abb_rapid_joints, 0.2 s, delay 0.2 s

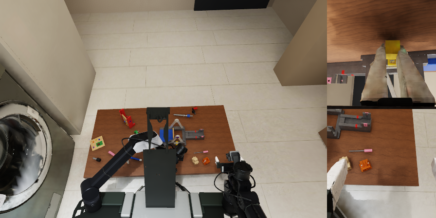R joints 1 3 1 0 -1 -6, 144 -332 553, 86 -1 -52, 5 -99 10, 101. L joints -61 144 -80 -21 43 155, 262 -85 304, 47 -12 -88, 25 97 1, 15. Camera -175 -26 1455, 57 1 -82, 0 -100 -2
T_ROB_R: MoveAbsJ [0.5,2.8,0.9,-0.4,-1.3,-6.0], vmax, fine, tool0;
T_ROB_R: g_MoveTo 101.0;
T_ROB_L: MoveAbsJ [-61.2,144.1,-79.6,-21.2,43.2,155.1], vmax, fine, tool0;
T_ROB_L: g_MoveTo 15.5;

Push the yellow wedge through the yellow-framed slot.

T_ROB_L: MoveAbsJ [-60.9,143.7,-79.6,-21.2,42.7,155.5], vmax, fine, tool0;
T_ROB_L: g_MoveTo 0.0;
